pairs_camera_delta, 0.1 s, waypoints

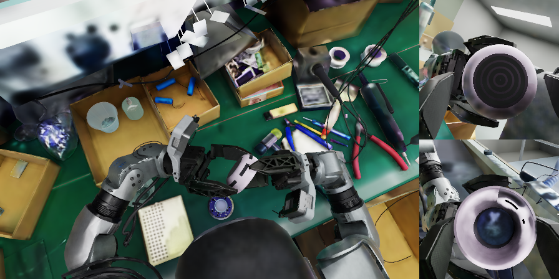R 58 56 432, -91 3 -40, 34 -46 -82, 64. L 47 53 430, 91 9 -41, -38 57 -73, 81. Camera 651, 0 -36 -93

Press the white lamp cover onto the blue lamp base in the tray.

R: position x=+0 y=+1 z=-1 rotation rx=+0.1 ry=-0.3 rz=-0.3 grip=-11 | L: position x=+4 y=+1 z=-1 rotation rx=+0.2 ry=-0.1 rz=+0.0 grip=-58
